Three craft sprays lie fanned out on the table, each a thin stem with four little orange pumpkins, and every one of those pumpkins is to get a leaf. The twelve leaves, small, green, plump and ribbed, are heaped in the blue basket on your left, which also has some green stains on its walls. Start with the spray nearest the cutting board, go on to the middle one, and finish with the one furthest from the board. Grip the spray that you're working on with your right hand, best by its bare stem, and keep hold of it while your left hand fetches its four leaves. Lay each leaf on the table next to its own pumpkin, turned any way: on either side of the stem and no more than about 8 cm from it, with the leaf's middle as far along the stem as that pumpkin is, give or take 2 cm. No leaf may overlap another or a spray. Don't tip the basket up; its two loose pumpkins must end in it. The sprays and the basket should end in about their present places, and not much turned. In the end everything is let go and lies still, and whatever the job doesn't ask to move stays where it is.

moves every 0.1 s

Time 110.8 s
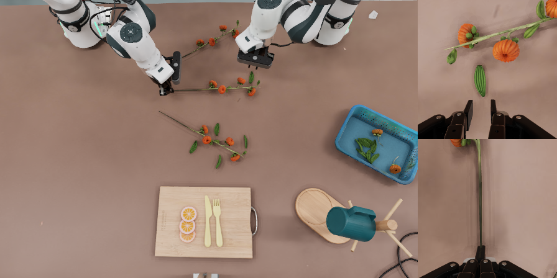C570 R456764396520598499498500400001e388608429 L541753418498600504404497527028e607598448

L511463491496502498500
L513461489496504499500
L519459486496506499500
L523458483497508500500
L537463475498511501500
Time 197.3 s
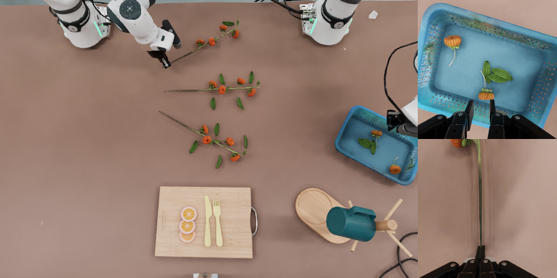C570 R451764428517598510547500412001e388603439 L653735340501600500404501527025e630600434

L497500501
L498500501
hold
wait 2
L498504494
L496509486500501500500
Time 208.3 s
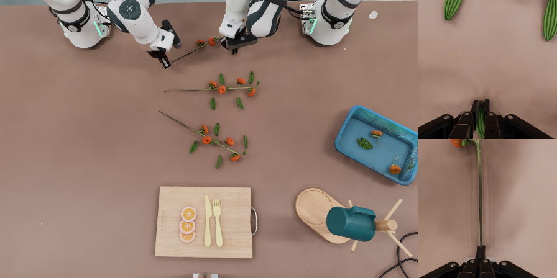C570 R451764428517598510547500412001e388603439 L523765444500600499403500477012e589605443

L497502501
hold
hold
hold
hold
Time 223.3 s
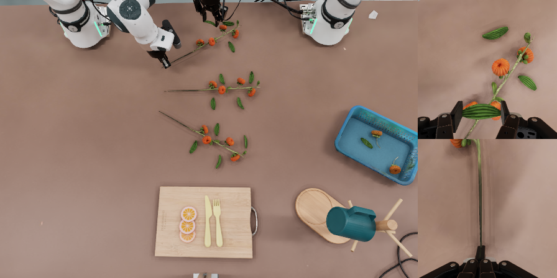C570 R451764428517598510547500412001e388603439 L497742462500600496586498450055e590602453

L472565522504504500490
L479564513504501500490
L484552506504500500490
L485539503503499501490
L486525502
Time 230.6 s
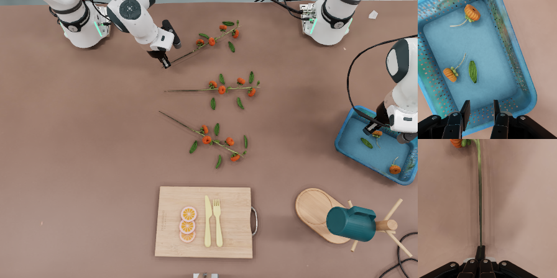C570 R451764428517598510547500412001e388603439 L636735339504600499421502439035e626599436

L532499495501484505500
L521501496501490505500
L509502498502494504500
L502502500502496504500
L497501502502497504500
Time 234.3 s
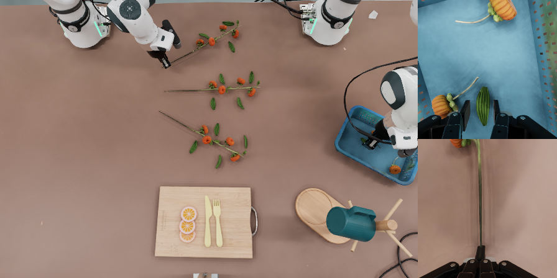C570 R451764428517598510547500412001e388603439 L645764338499600501430500429035e628611413

L501504497
L501504497
L501503498
L500503499
hold
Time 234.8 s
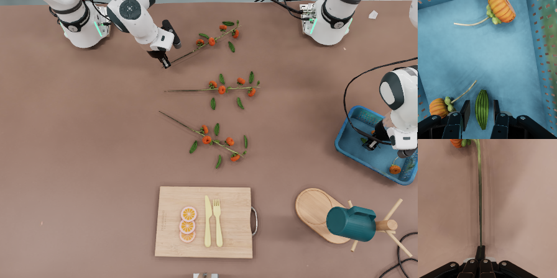C570 R451764428517598510547500412001e388603439 L645765337500600500430500429035e628612413

hold
hold
L500498500500500500464
L500498500500500500464
L500498501500500500466
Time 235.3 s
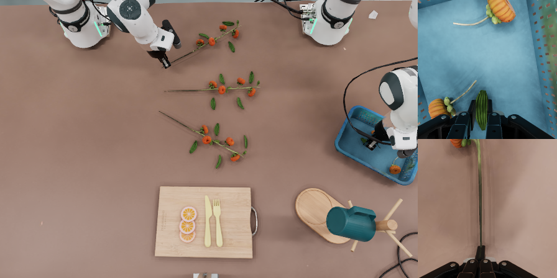C570 R451764428517598510547500412001e388603439 L645765337500600500430500429018e628612413

L500498500500500500481
L500489501500500500481
L500480501500500500481
L500459501
L500440503
L500435505
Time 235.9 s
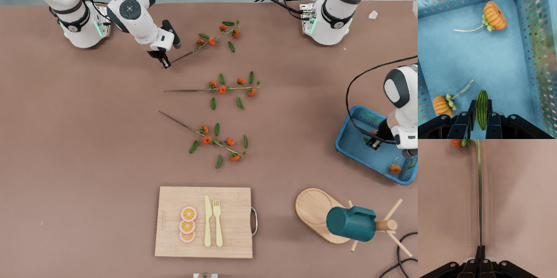C570 R451764428517598510547500412001e388603439 L645757335498600499430498429018e628609417

L501437507
L502454510
L503471512502500497490
L504486513503500496490
L504495513503500496490
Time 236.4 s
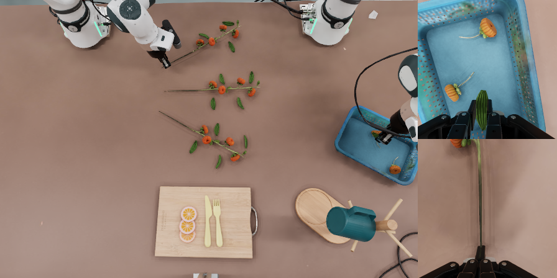C570 R451764428517598510547500412001e388603439 L644743334497600498429496430018e628603426

L504498513503499496490
L504498512503499496490
L505497511502499496490
L505497510502499496490
L504496509502499497490
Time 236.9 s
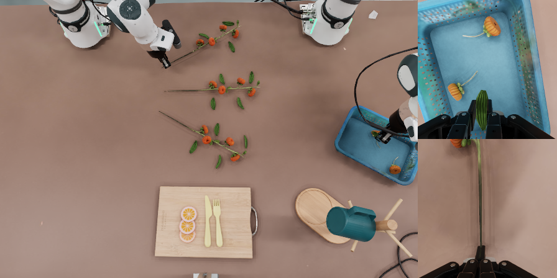C570 R451764428517598510547500412001e388603439 L645743335499600499429498429018e628603426

L502496507
L501496505
L500497502
hold
hold
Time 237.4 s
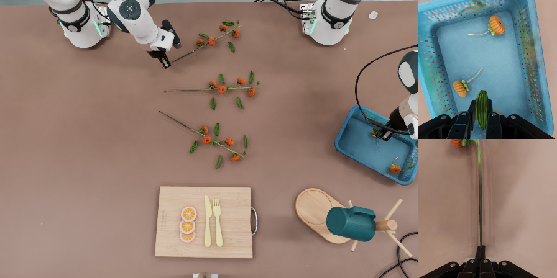C570 R451764428517598510547500412001e388603439 L645742337500600500430500429018e627602428

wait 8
L492501502
L484500506
L462499516500501500490
L442497525
L424493534499503501490
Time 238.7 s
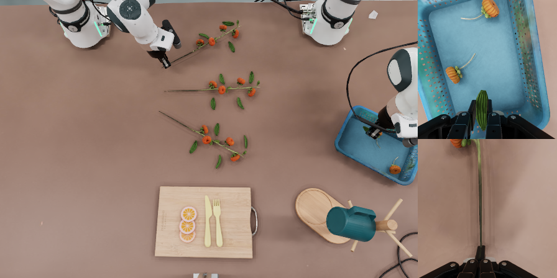C570 R451764428517598510547500412001e388603439 L638743340501600502430502429018e626601429

L414490539498504501490
L412488543497504501490
L414488544497504501490
L417489546497505501490
L419490546497505501490
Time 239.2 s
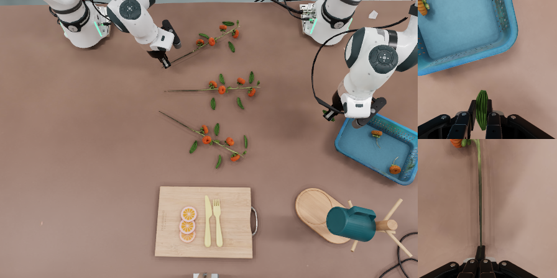C570 R451764428517598510547500412001e388603439 L600741357500600503425502433018e620597442

L420490546497505500490
L420491546497505500490
L421491547497505501490
L422492549497506501490
L424492550498505501490
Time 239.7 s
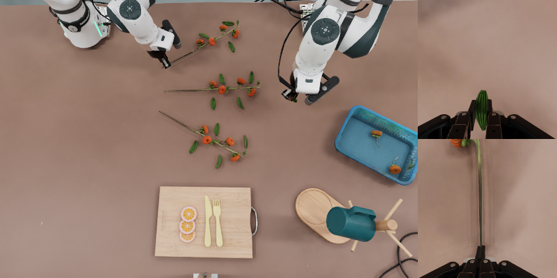C570 R451764428517598510547500412001e388603439 L569739376502600501421502439018e616595450

L423492552498505502490
L424492554499505502490
L423493555499505502490
L423492556500504502490
L421492556501504502490
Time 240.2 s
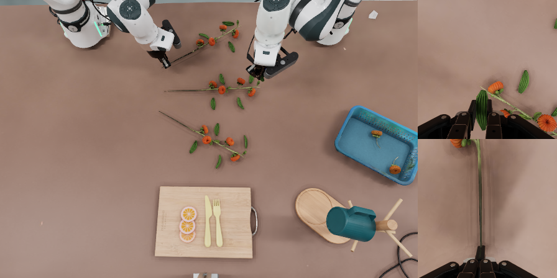C570 R451764428517598510547500412001e388603439 L541737398502600498416500446018e612595455

L421494558502504502490
L420497559502504502490
L420502560503503501490
L420506560503503500490
L426517555503503500490
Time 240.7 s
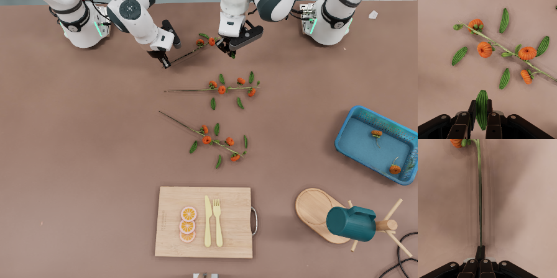C570 R451764428517598510547500412001e388603439 L517734419500600497414498450018e606596455

L431528550504503500490
L444546539505502500490
L453559531505501500490
L465565518505500501490
L474566510504499501490
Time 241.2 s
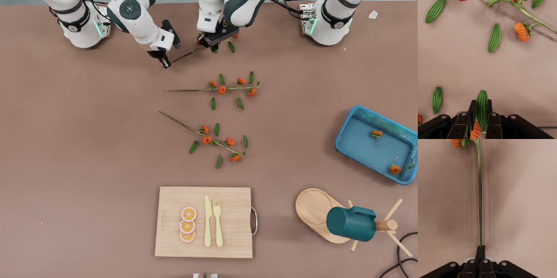C570 R451764428517598510547500412001e388603439 L500750435501600497412500453018e589605443

L482555503503499501490
L485543500503499502490
L486528500502499502490
L487518499
L488510499
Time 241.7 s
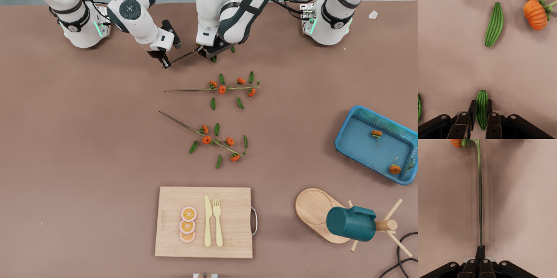C570 R451764428517598510547500412001e388603439 L499763436502600500412502453018e579613436

L488507500
L489505501
L489505501
L490505501
L490505500
L490505500
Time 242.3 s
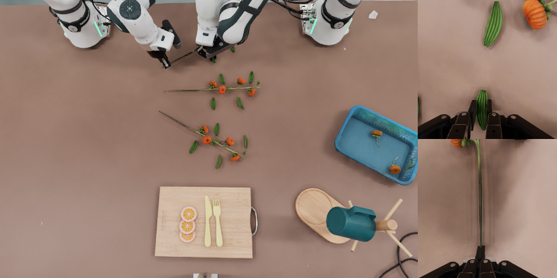C570 R451764428517598510547500412001e388603439 L499764436502600499412501453018e579613437

L490505500
L491504501
L494504501
L496502501
hold
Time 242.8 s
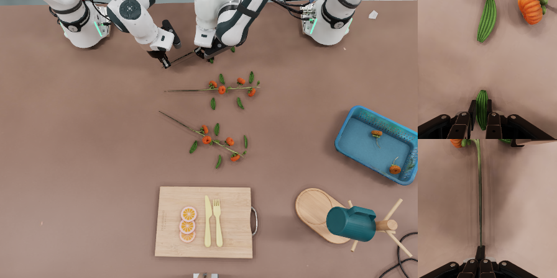C570 R451764428517598510547500412001e388603439 L496765436500600500412500452018e577615436

hold
hold
hold
L501500500500500500514
L501499500500500500514
L501499500500500500514
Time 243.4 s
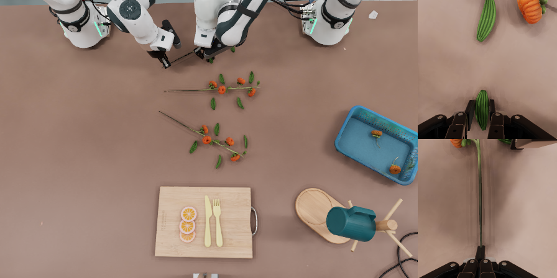C570 R451764428517598510547500412001e388603439 L496765436500600500412500452028e577615436

L501499500500500500506
R500500500500500500514 L501491500
L500482500
R500500500500500500513 L501462500
L502442500
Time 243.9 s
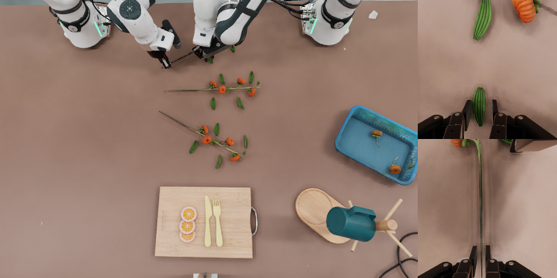C570 R451764428517598510547500412015e388603439 L495764436499600500412499452031e577614436

R500490500500500500512 L506426500
R500480500500500500513 L510416499
R496460498500500500515 L513419499
R491442494 L515427501
R482431488497499501500e466475640 L516444503
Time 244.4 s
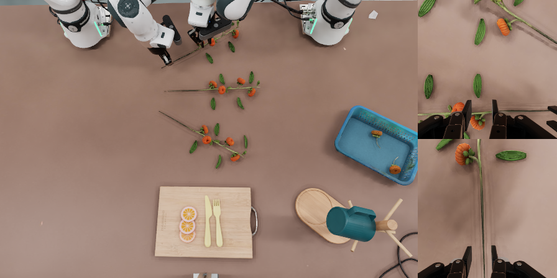C570 R453757429520597515545504411030e382600446 L492737434499600498413498451031e591604445

R475426484494498502500e466485660 L515459505
R475433485492498502500 L514474505502501498500
R480443488491498501500 L513484506503501498500
R485460495493498500500 L512490506504501498500
R488475499496499499500 L512493506504501498500
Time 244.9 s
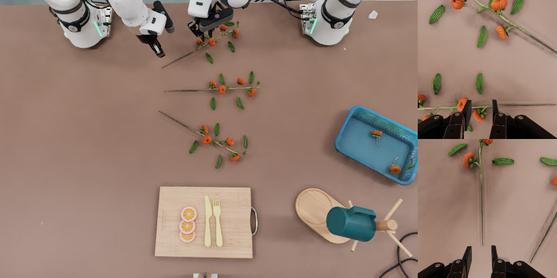C570 R448738425516598511547502412031e375597482 L493729434499600497413497451031e595601449

R491487502 L511493505504501499500
R494493503 L511493506503501499500
R497495504 L511493506503501499500
R498495504 L511493506503501499500
R499495505 L510493505
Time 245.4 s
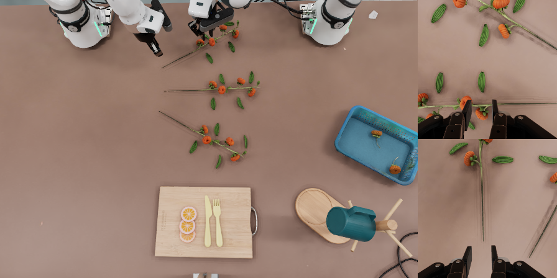C570 R446736424516598510546502411031e373597486 L494729435499600499412499452031e596600449

R498495503 L509495503
R497496502 L506497501
R497496500 L504499501
R498498500
hold
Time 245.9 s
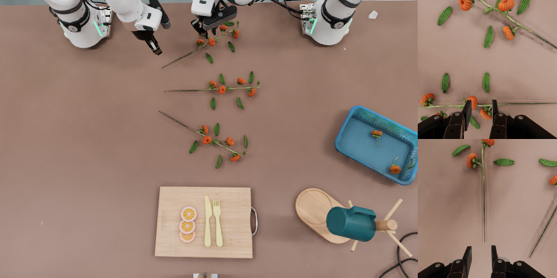C570 R446734425518598509547500412031e372598490 L497727436500600500412500452031e598599451

L498501500
L497501500
R501502500 L497501500
R501502500 L497501500
R502502500 L497501500
R502502500 L497501500
R502502500 L497501500
R502502500 L497501500
R502502500 L497501500
R502502500 L497501500
R502502500 L497501500
R502501500 L497501500
R502501499 L498501500
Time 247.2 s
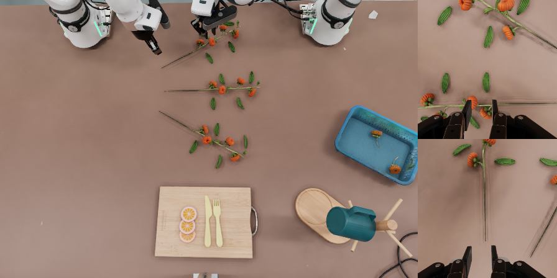C570 R445735426517598510547500412031e372598490 L496727436500600500412500452031e598599451

R502500498 L498502500
R502499498 L499502500
R502499498
R502499498
hold
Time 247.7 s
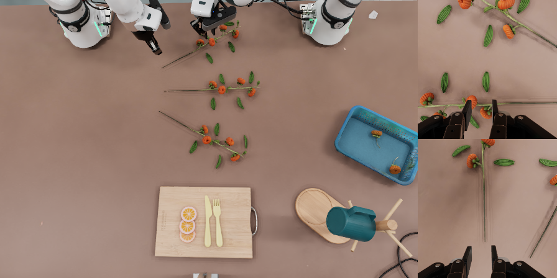C570 R446735425518598510547501412031e372598489 L496728436500600500412500452031e598599451

done
